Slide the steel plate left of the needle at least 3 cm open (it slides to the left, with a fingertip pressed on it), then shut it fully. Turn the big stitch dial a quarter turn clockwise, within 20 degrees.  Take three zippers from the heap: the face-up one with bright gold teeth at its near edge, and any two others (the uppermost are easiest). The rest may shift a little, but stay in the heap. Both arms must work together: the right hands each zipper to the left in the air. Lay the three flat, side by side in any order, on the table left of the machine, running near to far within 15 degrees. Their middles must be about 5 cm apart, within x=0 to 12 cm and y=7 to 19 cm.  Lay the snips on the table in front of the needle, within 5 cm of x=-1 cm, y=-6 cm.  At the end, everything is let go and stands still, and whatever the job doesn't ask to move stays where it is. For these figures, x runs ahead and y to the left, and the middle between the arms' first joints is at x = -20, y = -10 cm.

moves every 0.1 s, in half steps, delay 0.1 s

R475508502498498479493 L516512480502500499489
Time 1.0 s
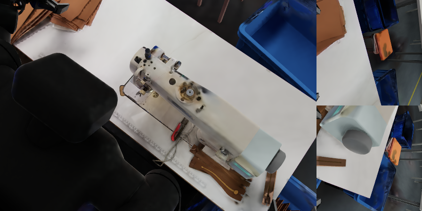C575 R597727243513559580599500484107e501699183 L424729412569559542551502414107e375720309

R451516502497498459493 L529524461501498497489
R420528503495496446484 L551542432499498496471
R407530504493496435488 L563552415502498496477e509492398
R402532512493496432482e360478521 L570558403501498494465e501478389
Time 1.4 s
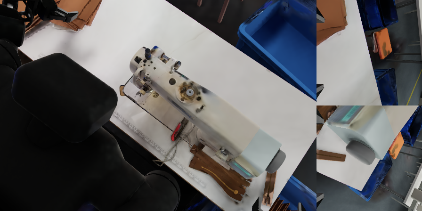C575 R587730244531554578593465487094e486700185 L431734404570556545553502415084e378720299

R405530520493496432487e392450500 L568560400499498496476
R406536529492494433484 L571560400499498496465
R411538535493494435489 L572560402499498496475e474454424
R414534548493494435485e475444473 L571560398498498494465e461450442
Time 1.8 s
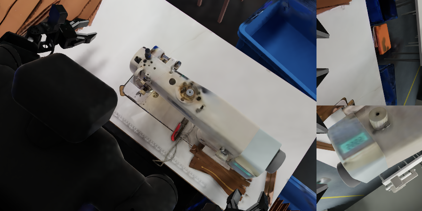C575 R570734249554533577561421491075e465694186 L445746385570553548556503417043e379715279

R415532556492494433490e482458481 L570564396497500495475
R416524568492492433487 L571560405497500495472
R419520573494492437492 L572554416499498496483e492484481
R443514566498494461495e497508507 L572546428499498496494e493494497
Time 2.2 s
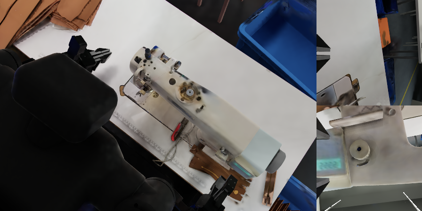C575 R555740260562509578515401499059e461687184 L459757368570550551558501419003e376708270

R462512562500496478500e506512506 L573542437499498496500
R481502539502498489500 L569534449
R491500516 L565528457502498496500e507516517
Re518492483 L538514477e494510521
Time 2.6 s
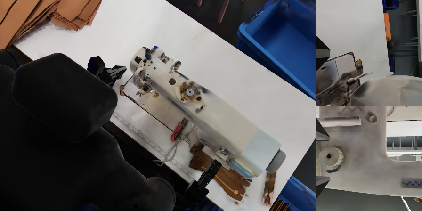C575 R548741269561500579500400500056e461689185 L474766356570547554561501421000e377708269

Re518492483 L516506487
R496502501
hold
hold
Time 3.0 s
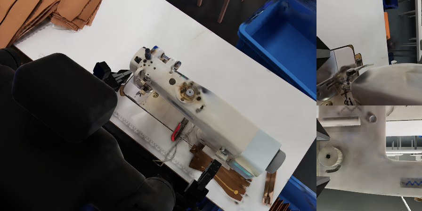C575 R548741270561499579500400499056e463688184 L476766354570547553560501420000e377709271

hold
hold
hold
hold
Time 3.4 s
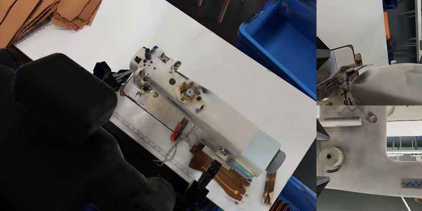C575 R548742269562500579500400500056e463689184 L476766354570547553560501420000e377710271

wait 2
R511502512 L513512491
R519504526 L528526481
R524502532500500500495e543518488 L530528480e497516531
R524504532500500500495e556514482 L523524487e484516542
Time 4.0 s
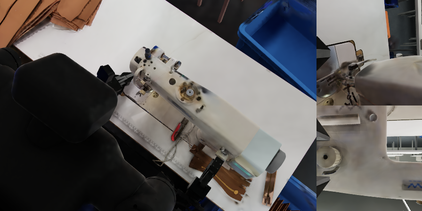C575 R551742272562500578500400500056e465690184 L479770352570547554561501420000e378711272

R510504522500498500473 L513520491
R502500511500498500475 L508518494
R501502502500500500484e521494488 L502516496e489506524
R501500502500500500491e521494488 L497514495e487504521
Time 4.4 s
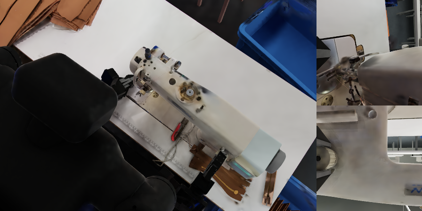C575 R553742275562500579500400500037e472691181 L482772351571545555561500421000e377713278

R501500502511500512491 L496514493
R501500502520500527491 L496514493
R501500502531498539490e544492480 L486514500e473500535
R503500501538498547490e555490478 L477514508e462498547
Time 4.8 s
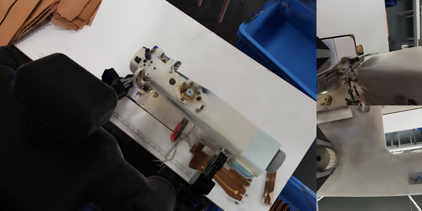C575 R553742275562500578515402488037e475691179 L482772352571545554561500421000e375713281

R501500502540498550490 L472514512
R501500502542500552490 L472514512
R501500502542500552490 L468514514e473492528
R501500502540500550490 L467514515e469492533
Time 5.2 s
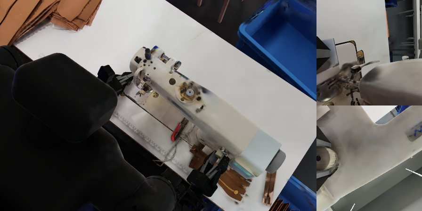C575 R553742275562500579550423461037e484690177 L478772354571545554560500420000e369713287

R501500502540500550490 L470514513
R501502502542500552490 L470514513
R501502502542500552490 L477514508
R501502502542500552490 L487514502
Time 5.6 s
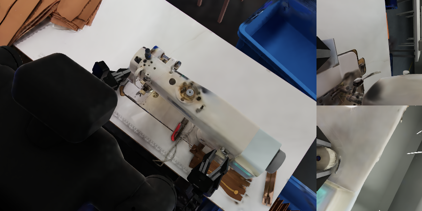C575 R553742275562500579575470441037e489692177 L474772358571545554560500420000e365712291

R501502502533500543490 L491514497
R501502502525500531490 L491514497e492498513
R501500502513500516490 L491514497e492498513
L492514496
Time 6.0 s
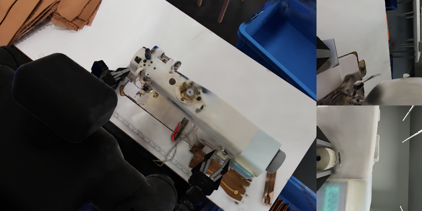C575 R553742275562500579579499438037e492692177 L474772358571545554560501420000e365711292

L492514496
L492514496
L492514496
L492514496
L492514496
L492514496
L492514496
L492514496
L492514496
L492514496
L492514496
R500500500500500500514 L504514488
R500500500500500500510 L513512479
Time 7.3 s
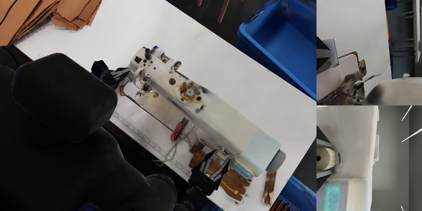C575 R553742275562500579579500438038e492692177 L474772358571545554560501420000e365711293

R487502480500500500507 L521512474
R472502461 L521512474
R477512443491486504500 L520512472
R491514439481474508500 L520510472
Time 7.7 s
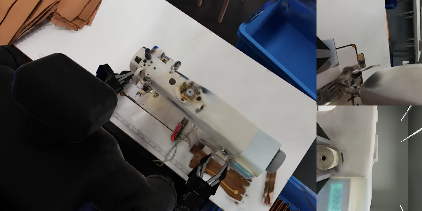C575 R549743270559502581581501441046e496686174 L479772354571545554561501420000e367713292

R513516436469460508500 L518510476e505506511
R522516440464450512500e624388470 L516510480e503506515
R531514441462444511500 L512510482
R530518440462444511500 L511510483
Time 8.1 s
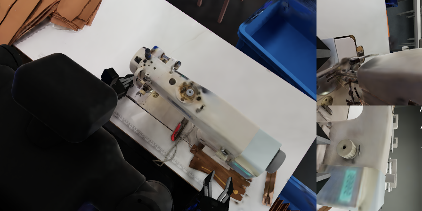C575 R553746259533522592594498467046e513671170 L482772351571545554560501420000e368714293

R537526447463442505500 L504510488
R542532451463440503500 L499510491
R554540462469440497495e583492548 L495502496e490498514
R561548469474440493495e581520561 L493492497e484494516
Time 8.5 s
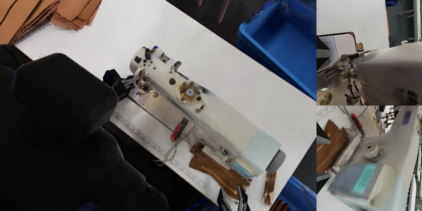C575 R560753248486549586599500517045e539658178 L483772350571546554561501420000e369714293

R560546489479446494494 L486484504
R543526500488466496500 L489488505
R536518496489472495500 L483490511
R528522498490472499500 L490492507
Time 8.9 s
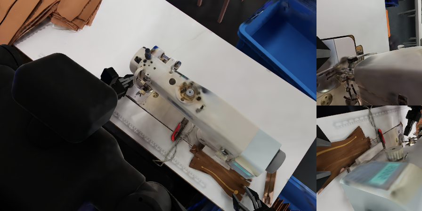C575 R568759246464558573590502543040e550663189 L481770351570547553560501420000e366713295

R537520531495470503500e474594508 L495496503
R529510541501480504500
R536510558502478506500
R529520551496470512500
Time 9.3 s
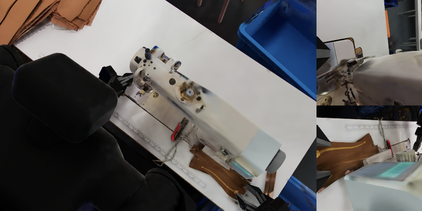C575 R572764248447560559579510561040e547677192 L480769352570547554560501420000e365713296

R532518570502472513500
R526506550503486505500
R517498532
R506500501
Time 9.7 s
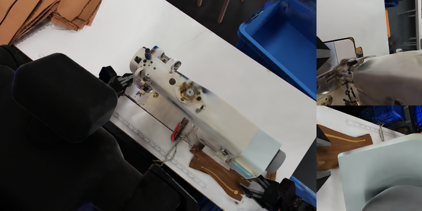C575 R576767257434556550567515572040e549693206 L480769351570547553560501420000e365713295

hold
hold
hold
hold
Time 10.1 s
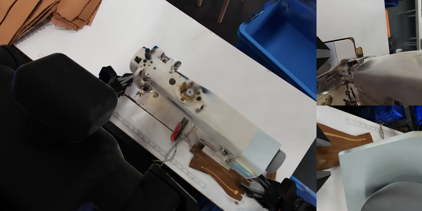C575 R576767256434557550568515572040e549693206 L480769351570547553560501420000e365713295

R490508507
R483514514
R482516509
R488514503
R494514502
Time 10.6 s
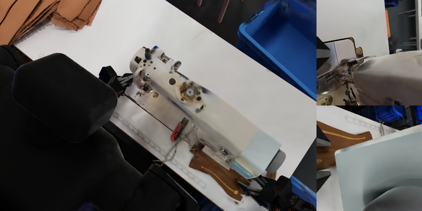C575 R573769258434557549567516572040e548694207 L480769351570547553560501420000e365713295

R499512503
R499508503
R501502502
R500502500500500500478
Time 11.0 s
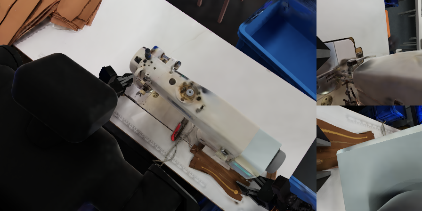C575 R573771258434557549567515572040e548695208 L480769351570547553560501420000e365713295

R500502500500500500478
R499502503500500500484
R499502503500500500487
R499502503500502500487
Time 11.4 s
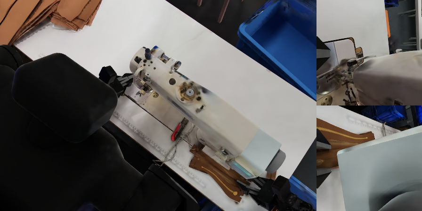C575 R573771258434557549567515573031e548695208 L480769351570547553560501420000e365713295

R499500503500502500487
hold
hold
hold
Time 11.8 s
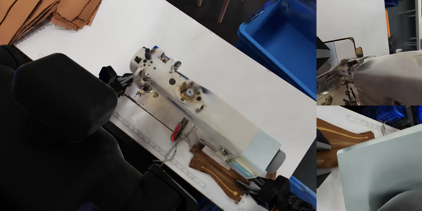C575 R573771258434557549567516572031e548695207 L480769351570547553560501420000e365712296

hold
R490488492 L484494498496516508514
R481474482504500499490 L470486494492534517508
R451476463512500492490 L457474497493544522512
R426484458518504488490 L454472492491548523507
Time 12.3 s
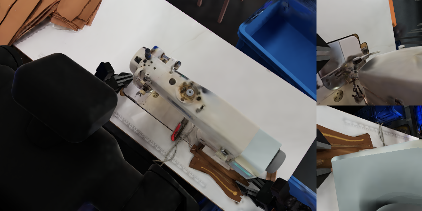C575 R571767257436556553569511572031e547690202 L476768350574555538546501411008e359708303

R402490464515502490490 L457472485496552519515
R396490480512502492490 L462472479498554516511
R389488514506502498490 L467474469499556510516
R385488540499502503490 L475472462502558503511
